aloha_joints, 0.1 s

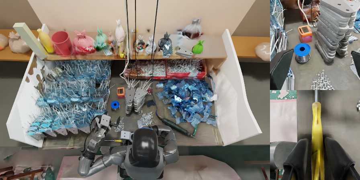R joints -63 -12 66 -22 77 63 -23, 108 136 12, -8 70 -71, 99 0 -12, 23. L joints 38 63 71 -53 -102 42 7, 224 195 199, 89 -31 -33, -32 -95 2, 82. Camera -107 45 1157, 47 2 -88, 4 -100 0
[0.663, 1.102, 1.246, -0.929, -1.782, 0.731, 0.130, 1.00, -1.099, -0.207, 1.161, -0.380, 1.344, 1.107, -0.404, 0.29]

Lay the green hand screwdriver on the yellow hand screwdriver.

[0.663, 1.102, 1.246, -0.929, -1.782, 0.731, 0.130, 1.00, -1.136, -0.207, 1.082, -0.416, 1.485, 1.172, -0.512, 0.28]
